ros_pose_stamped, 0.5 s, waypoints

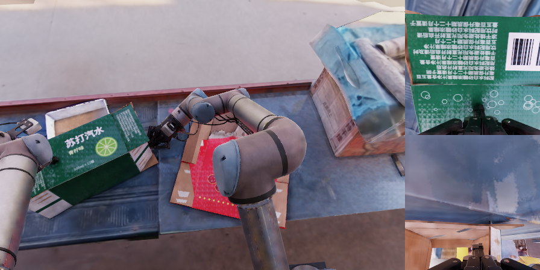R 535 212 47, -52 77 -37, -83 -55 0, 0. L 450 491 193, 15 -32 -94, 91 42 0, 1. Camera 60 25 995, 48 -4 -87, -8 -100 0
right_pose: {position: {x: 0.5349, y: 0.2117, z: 0.0466}, orientation: {x: -0.729, y: 0.391, z: 0.496, w: 0.264}}
right_gripper: {position: 0.0004}
left_pose: {position: {x: 0.4496, y: 0.4906, z: 0.1933}, orientation: {x: 0.529, y: 0.830, z: -0.096, w: 0.151}}
left_gripper: {position: 0.0006}

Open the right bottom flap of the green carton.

right_pose: {position: {x: 0.5169, y: 0.1953, z: 0.0485}, orientation: {x: -0.730, y: 0.401, z: 0.487, w: 0.264}}
right_gripper: {position: 0.0003}
left_pose: {position: {x: 0.4498, y: 0.4905, z: 0.1935}, orientation: {x: 0.529, y: 0.830, z: -0.096, w: 0.151}}
left_gripper: {position: 0.0000}
